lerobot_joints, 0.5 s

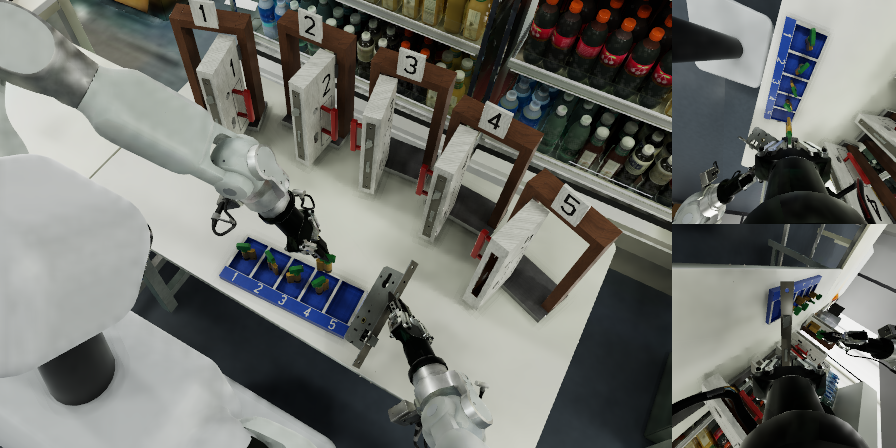R joints -96 -8 15 115 -62 -11 25, 424 -222 142, 67 66 -35, -25 64 73, 20. L joints 116 71 -73 -110 67 -21 -4, 420 -70 177, 15 -46 -88, 95 33 0, 9. Camera -13 -343 1179, 44 25 -86, 50 -87 0
{"right_j1.pos": -95.8, "right_j2.pos": -7.9, "right_j3.pos": 15.5, "right_j4.pos": 115.1, "right_j5.pos": -62.2, "right_j6.pos": -11.0, "right_j7.pos": 25.5, "right_grip.pos": 22, "left_j1.pos": 115.6, "left_j2.pos": 71.0, "left_j3.pos": -73.2, "left_j4.pos": -110.3, "left_j5.pos": 66.8, "left_j6.pos": -21.3, "left_j7.pos": -3.8, "left_grip.pos": 10}

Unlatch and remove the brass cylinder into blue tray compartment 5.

{"right_j1.pos": -95.2, "right_j2.pos": -6.9, "right_j3.pos": 14.1, "right_j4.pos": 114.2, "right_j5.pos": -54.7, "right_j6.pos": -8.7, "right_j7.pos": 28.2, "right_grip.pos": 0, "left_j1.pos": 116.7, "left_j2.pos": 72.2, "left_j3.pos": -73.7, "left_j4.pos": -109.7, "left_j5.pos": 66.1, "left_j6.pos": -21.0, "left_j7.pos": -2.8, "left_grip.pos": 0}
